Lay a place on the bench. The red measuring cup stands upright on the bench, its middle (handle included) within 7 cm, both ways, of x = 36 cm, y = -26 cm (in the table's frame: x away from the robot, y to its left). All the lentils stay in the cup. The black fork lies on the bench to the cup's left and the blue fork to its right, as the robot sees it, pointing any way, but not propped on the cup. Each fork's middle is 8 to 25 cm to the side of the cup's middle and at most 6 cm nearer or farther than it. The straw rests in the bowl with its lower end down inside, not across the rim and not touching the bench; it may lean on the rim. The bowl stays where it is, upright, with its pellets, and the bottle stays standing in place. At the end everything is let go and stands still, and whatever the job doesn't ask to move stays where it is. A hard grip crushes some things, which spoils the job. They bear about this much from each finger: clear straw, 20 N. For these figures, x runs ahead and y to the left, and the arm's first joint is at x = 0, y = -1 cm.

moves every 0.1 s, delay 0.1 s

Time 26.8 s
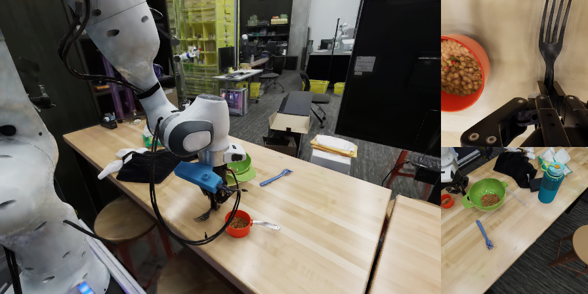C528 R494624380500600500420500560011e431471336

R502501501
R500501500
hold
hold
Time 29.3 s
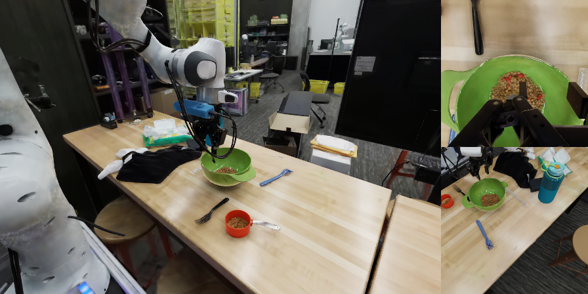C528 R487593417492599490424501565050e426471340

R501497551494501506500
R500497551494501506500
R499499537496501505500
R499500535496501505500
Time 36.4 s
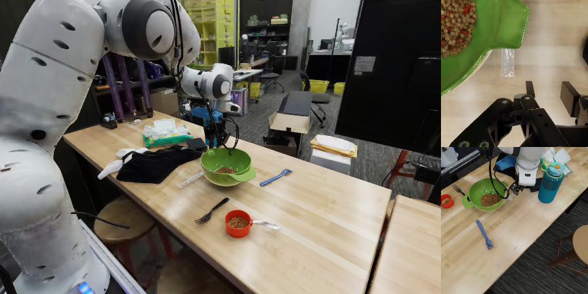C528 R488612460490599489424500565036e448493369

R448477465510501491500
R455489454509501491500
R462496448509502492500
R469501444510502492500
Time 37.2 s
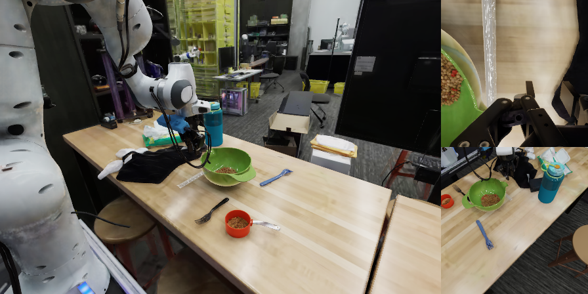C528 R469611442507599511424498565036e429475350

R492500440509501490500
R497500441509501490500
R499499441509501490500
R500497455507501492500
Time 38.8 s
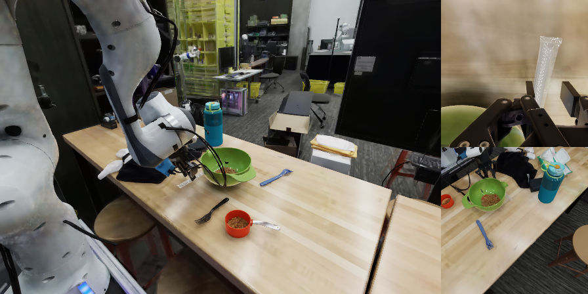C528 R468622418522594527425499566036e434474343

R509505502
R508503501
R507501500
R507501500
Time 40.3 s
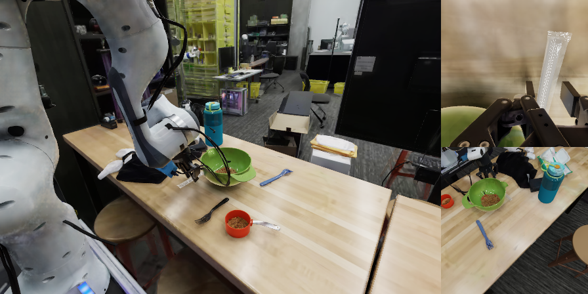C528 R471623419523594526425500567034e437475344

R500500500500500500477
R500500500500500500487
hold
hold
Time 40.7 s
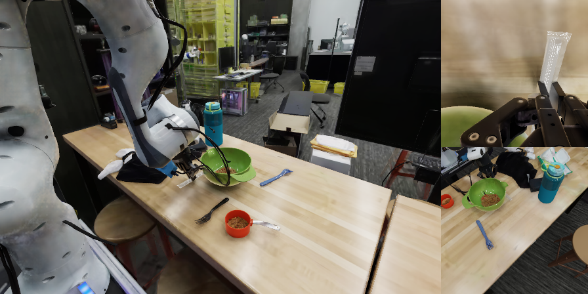C528 R471623419523594526425500567011e437475344

hold
R497493501
R494486502
R485477507500498500500
R477469509499496499500
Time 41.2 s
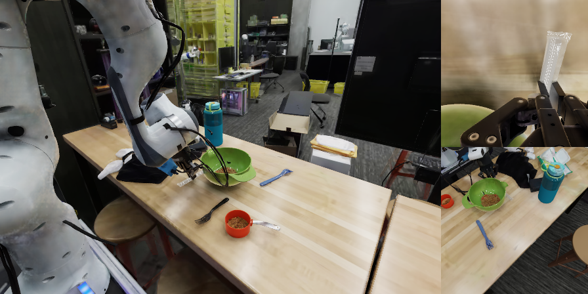C528 R470623421522594526426499567011e436474344

R475456506500495498500
R476446502500495497500
R484435495500497496500e416482445
R489424490500499496500e419485430
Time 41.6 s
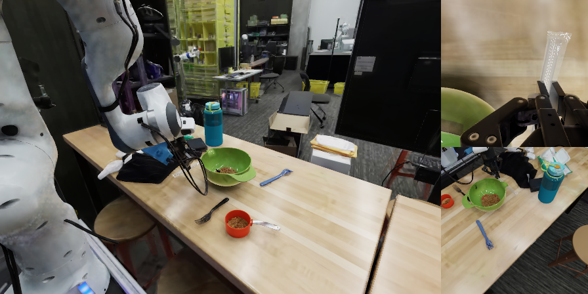C528 R465614427519595526424498565011e424471339

R497423483500503497500e427490424
R503426478501507498500e438495424
R502447478502505498500
R501470481502503499500
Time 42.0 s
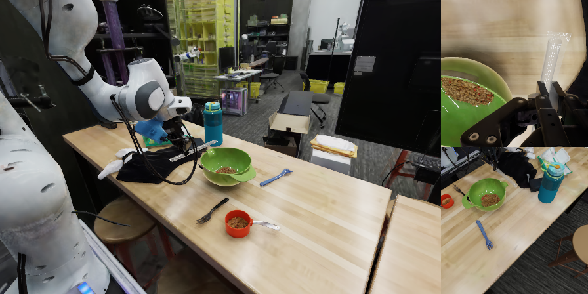C528 R466595425524594524428500569011e409468328

R498488485
R497497490
R497498493
R497497495
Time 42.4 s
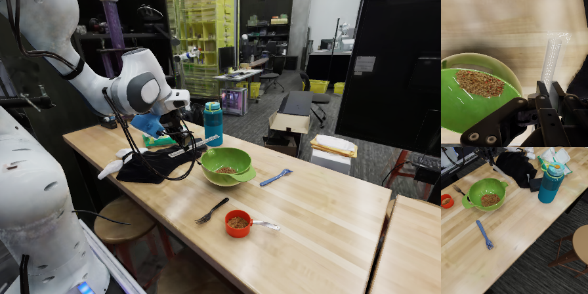C528 R466593422524594524429500570011e405469322

R497496496
R498496497
R499496498
R499498498
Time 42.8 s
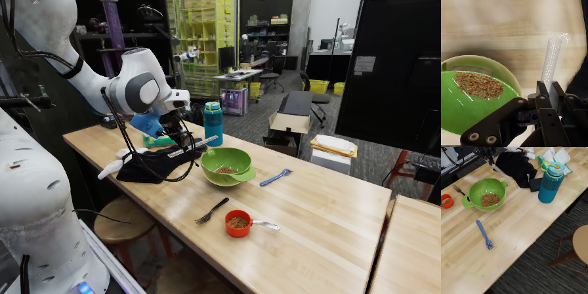C528 R465593421523594525429499570011e404469320

hold
hold
hold
hold
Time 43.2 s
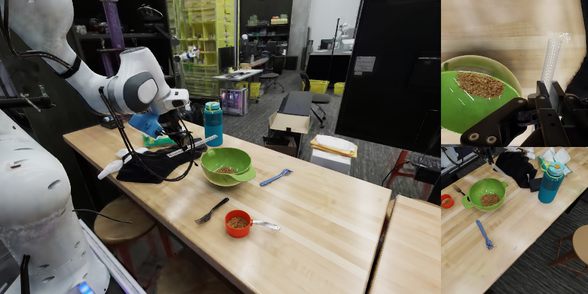C528 R465592421524594525429499570011e404469319

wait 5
R512499493498507501500
R524497485497514503500
R535497479494519506500
R540496478493521509500
R531497486494516507500
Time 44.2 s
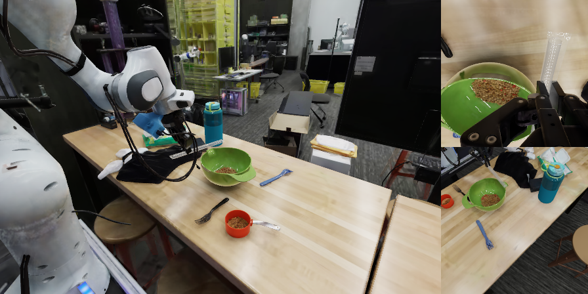C528 R472592414521596517439500579011e404469320

R527502491493514511500
R523507494491512513500
R520508497492510512500
R519511499491508515500
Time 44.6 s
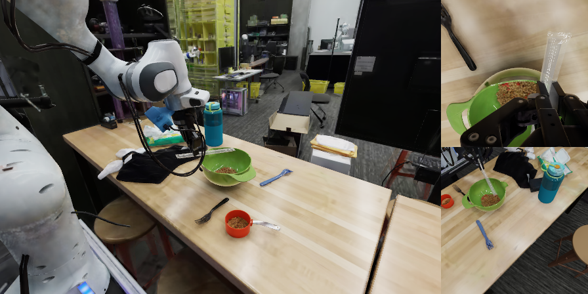C528 R477592410512599508449500586011e408468323

R516514500489506518500
R513515502489504519500
R512516505491502517500
R510517506492501514500
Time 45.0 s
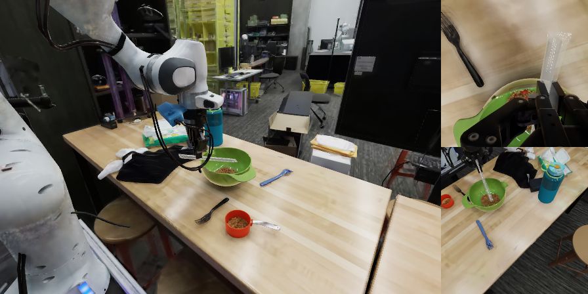C528 R479594408497600499453500588011e415468328

R509517505495501510500
R508515505496501506500
R507514504497501504500
R506511503
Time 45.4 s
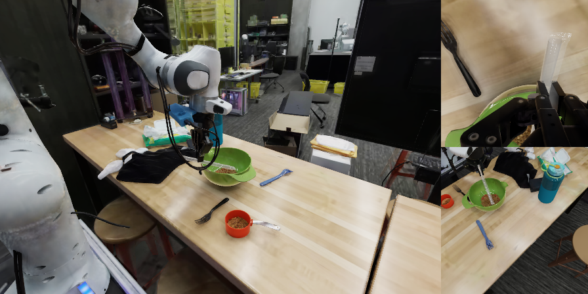C528 R480598409487599494453500588011e422469335

R506508502
R506505502
R506503502
R506503501
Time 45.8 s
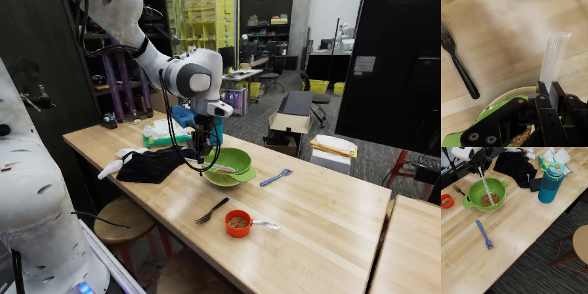C528 R480599409486599493453500589011e423470336

R506503501
R504503501
R502502501
hold
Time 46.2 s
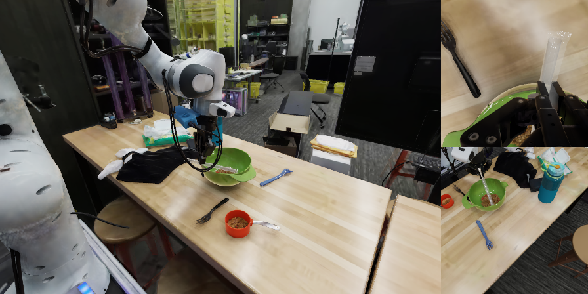C528 R481600409486599493454500589011e424470337

hold
hold
hold
hold
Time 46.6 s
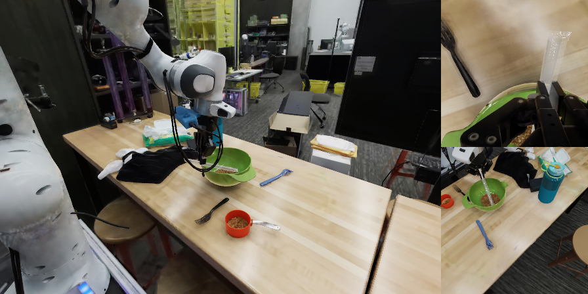C528 R481600410485599493454500589011e425470338

hold
hold
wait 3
R500499499500500499539
R500499499500500499539
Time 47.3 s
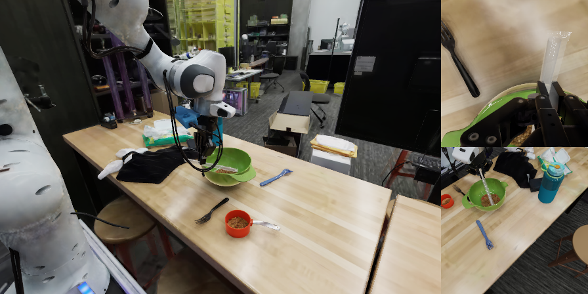C528 R481600410485599493454500589013e425470338

R501488499500500499536
R503478500500500499528
R515469502501499499519
R527465504502498498510
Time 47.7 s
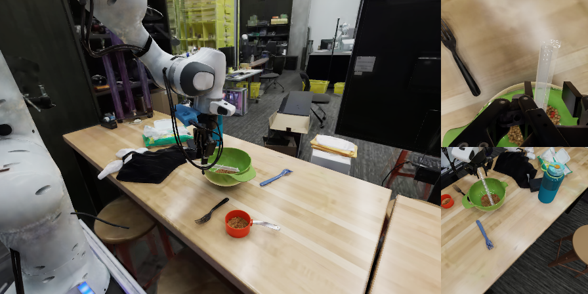C528 R482596410486599493454500589048e424470337

R538473504502497497500
R545484503501497497500
R549496502500497497500
R551504503500497498500
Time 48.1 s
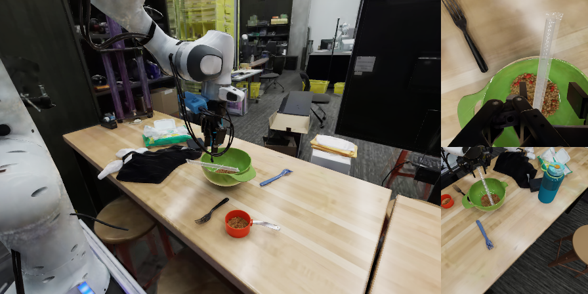C528 R492588411489599496452498588050e425470336

R553511505499496498500
R554514507499496498500
R555516508500496498500
R555517509500497498500
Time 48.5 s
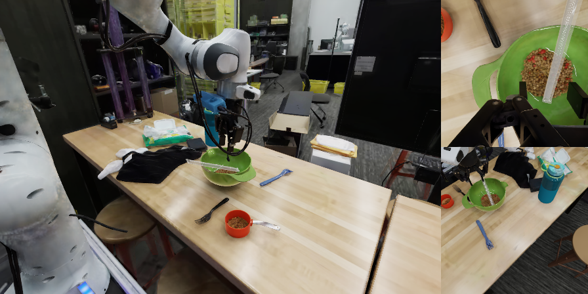C528 R504588411491600496451499587050e430472339

R556518510500497497500
R557519510500496496500
R557522511501496496500
R556524511501496496500
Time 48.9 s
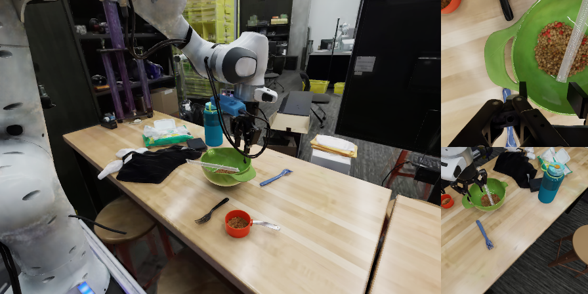C528 R519591412493600498448498586050e439476345

R555527511501496496500
R554530511501496496500
R552534512501496495500
R549538512501496495500
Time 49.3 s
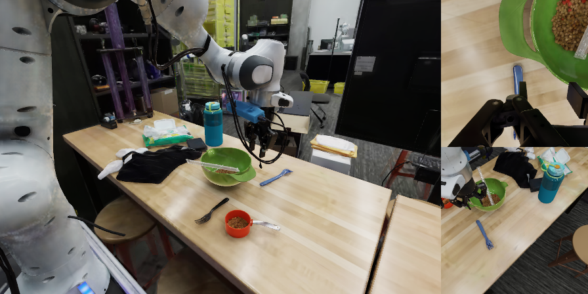C528 R533597414495600499446498584050e447481349

R544543512501496495500
R541547511500496496500
R533549509500497496500
R526547508500498497500
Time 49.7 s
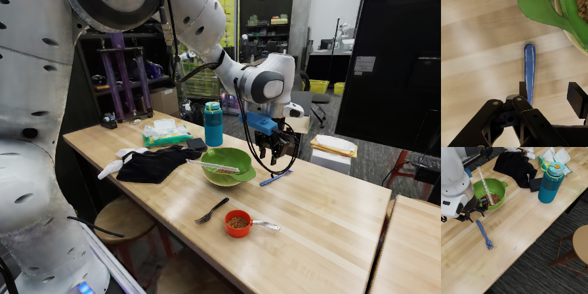C528 R542607416497600501444498583050e455487354

R520542506499498497500
R515536505499498497500
R512529505499498497500
R511525504499498497500
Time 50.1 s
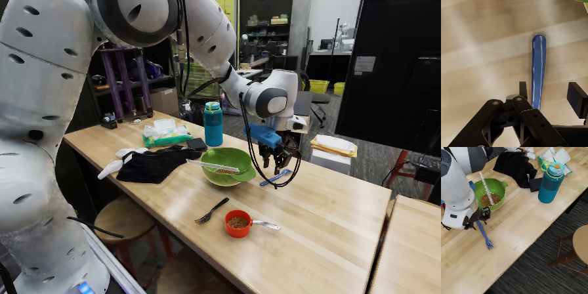C528 R545616416497600501444498583050e460492357

R509522503499499497500
R509520502500499497500
R508520502499499497500
R508520502
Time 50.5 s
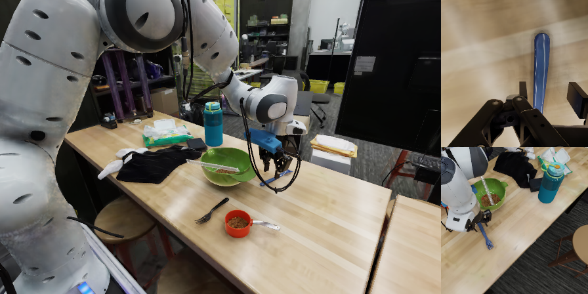C528 R545620417498600501444498583050e461494358

R507520502
R507517502
R507515502
R507512502
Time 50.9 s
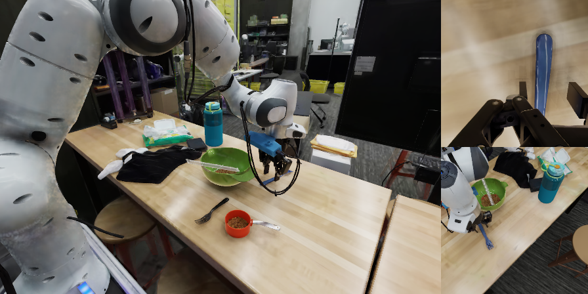C528 R545622417498600500444498583050e462495358

R507510502
R507510502
R507510502
R506510501
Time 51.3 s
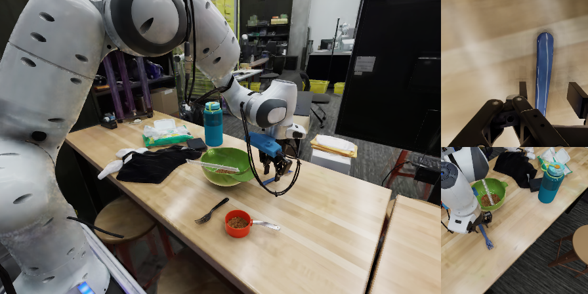C528 R546623417499600501444499583050e463496359

R504507501
R502504501
hold
R500498501
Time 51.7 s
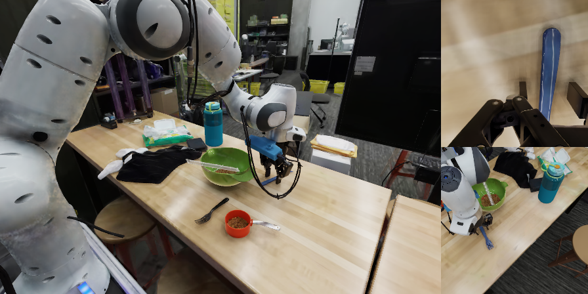C528 R547626417500600500443500582050e463497360

R500497500
R499498499
R499499499
R498499499
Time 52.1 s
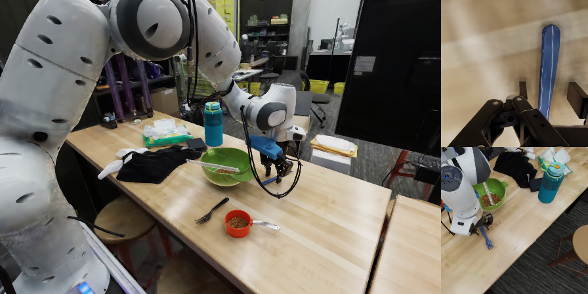C528 R548625417500600500443500582050e463497360

R498499499
R498499499
R498499499
R498499499
R498499499500500501460
R498499499500500501460
R498499499500500501460
R498499499500500501462
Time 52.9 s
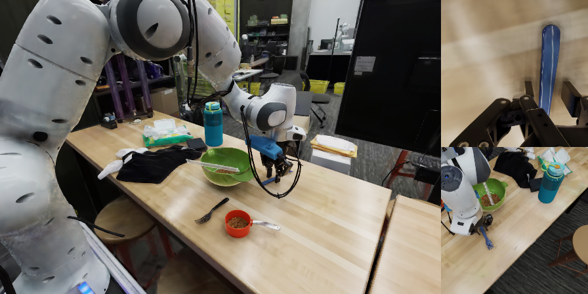C528 R548625417500600500443500582029e463497360

R498499499500500501471
R498499499500500501480
R498500499500500501485
R498500499500500501485
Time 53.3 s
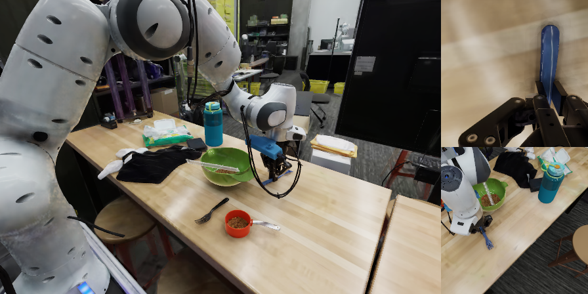C528 R548625417500600500443500582015e463497360

R499500499500500501485
hold
hold
hold
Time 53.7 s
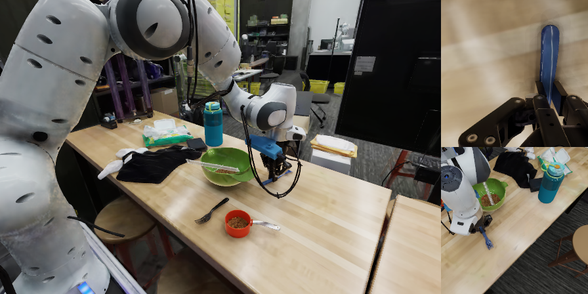C528 R547625417500600499443500582015e463497360

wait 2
R500489500501499500490
R500478498
R499469484501497500490
R497462470501495499490
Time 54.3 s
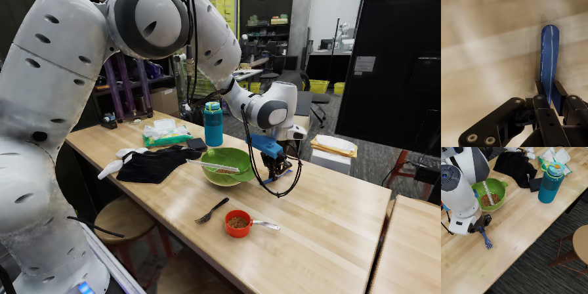C528 R548622416499600499443500582015e462495358

R495467458501493499490
R491473451501493500490
R490483463500495500490
R489488464500495500490
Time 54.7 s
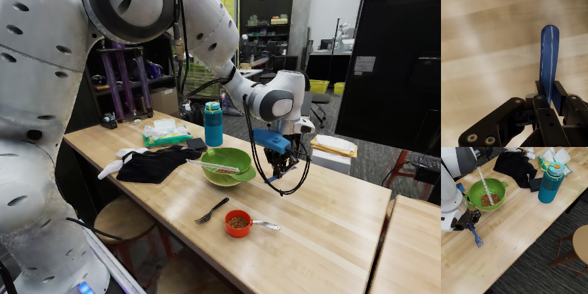C528 R548613404499600499440500580015e459489352

R489490464501494499490
R490491458501493499490
R492490453501493498490
R494490451501494498490
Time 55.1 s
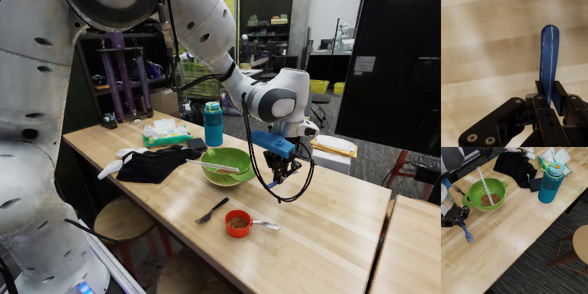C528 R546611394497600499437499577015e456485347

R494491452502494497490
R495492452502493496490
R495493453502493496490
R495494453502493496490
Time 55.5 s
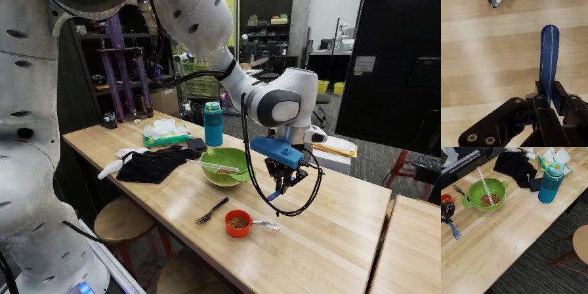C528 R544609377496600498432499574015e452481341

R496495453502494496490
R497497453502494496490
R497498453502494496490
R498499454502494496490
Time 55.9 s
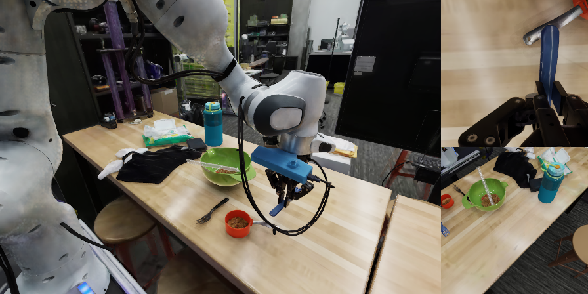C528 R542609362496600498429499570015e449478336

R499500454502494496490
R499503455502494496490
R500505455502494496490
R500509457502494496490
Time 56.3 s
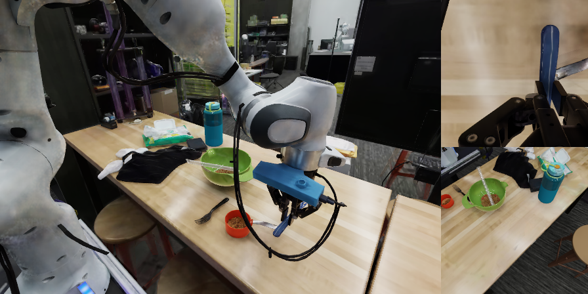C528 R541611348496600498425499566015e447477332

R501512460502494496490
R502509472502495496490
R504513480502496496490
R506516487502496496490
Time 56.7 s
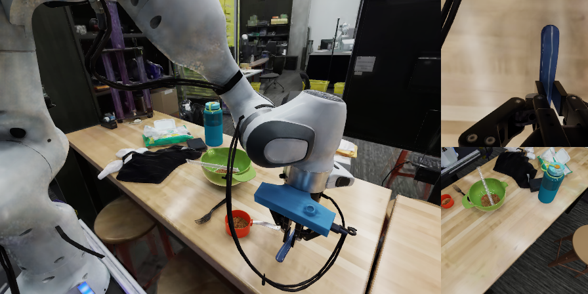C528 R539614337496600499423498563015e448477329

R507518490502497496490
R508519490501497496490
R509516492501498496490
R509514495501498496490
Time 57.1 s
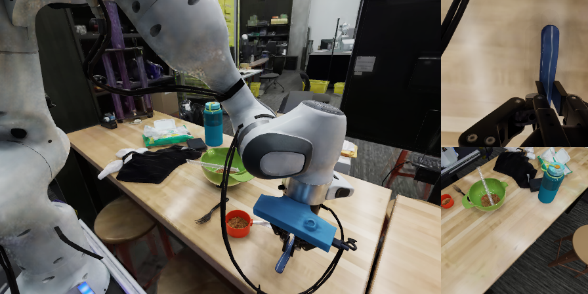C528 R538618334497600499421498561015e450477329

R509512497501499496490
R510512498501499496490
R510512499501499496490
R509513499501499497490
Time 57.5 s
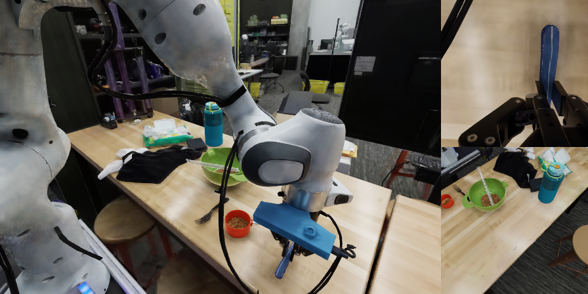C528 R538621334497600500421498561015e451478329

R509513499501499497490
R510510499500499496490
R511507499500499496490
R511504499501499496490
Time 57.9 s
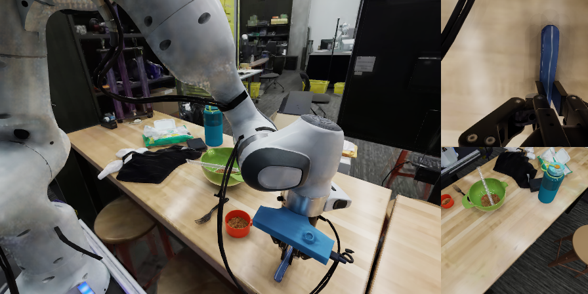C528 R538624334496600500421497561015e453479330

R511503499501499496490
R511502499501499496490
R511502499500499496490
R508503499
